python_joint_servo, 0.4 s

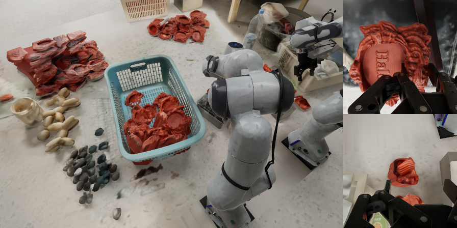R joints -16 -5 -14 -137 -18 101 -13, 252 -537 201, -58 0 -81, 12 99 -9, 87. L joints -8 17 -30 -119 13 133 -62, 465 -41 155, 1 1 -100, -26 97 1, 40. Camera -19 605 1035, 48 -30 -82, -53 -85 0
right.servo_j([-0.281, -0.080, -0.251, -2.399, -0.316, 1.760, -0.231])
right.gripper.move(0.087)
left.servo_j([-0.138, 0.298, -0.526, -2.076, 0.227, 2.321, -1.081])
left.gripper.move(0.040)

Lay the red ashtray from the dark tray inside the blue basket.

right.servo_j([-0.282, -0.079, -0.252, -2.404, -0.318, 1.766, -0.230])
right.gripper.move(0.088)
left.servo_j([-0.009, 0.050, -0.519, -2.041, 0.042, 2.083, -0.704])
left.gripper.move(0.000)
